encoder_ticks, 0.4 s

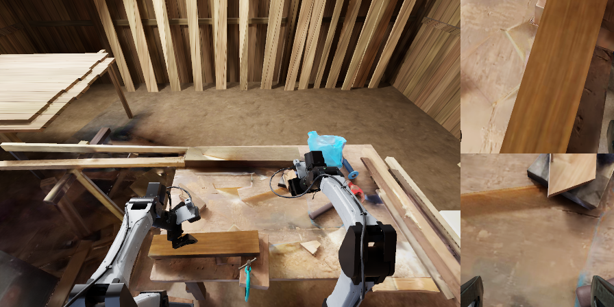R joints 5 106 93 -51 -4 -9, 447 -227 170, 43 11 -90, 26 -97 1, 73. L joints 5 74 61 -68 37 71, 241 195 183, 17 -59 -79, -94 -33 4, 98. Camera -81 28 899, 70 5 -71, 6 -100 -1
2108,3252,3103,1467,2002,1947,73,2099,2894,2745,1276,2472,2861,98

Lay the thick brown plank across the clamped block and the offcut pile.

2140,3110,3024,1419,1997,1938,71,2051,2986,2647,1379,2543,3043,98
